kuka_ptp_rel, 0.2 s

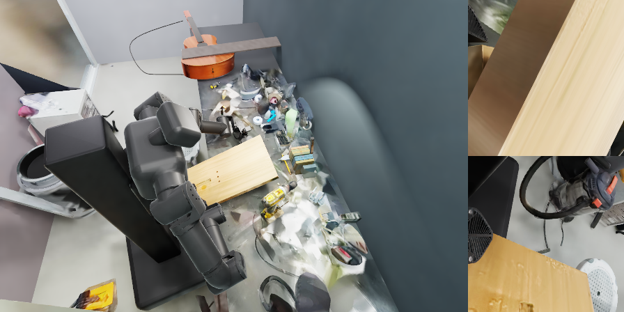R joints -27 -52 96 -133 -11 34 20, 33 36 -8, -28 65 -71, 95 28 -12, 0. L joints -33 22 -27 -32 12 -30 -76, 473 136 17, 12 -93 -35, -99 -13 0, 77. Camera 68 -577 1203, 20 55 -81, 94 -34 0

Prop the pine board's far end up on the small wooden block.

L: PTP_REL {A1 -0.11, A2 -0.06, A3 -0.08, A4 0.27, A5 -0.09, A6 -0.02, A7 -0.07}
L: GRIP(77.7)
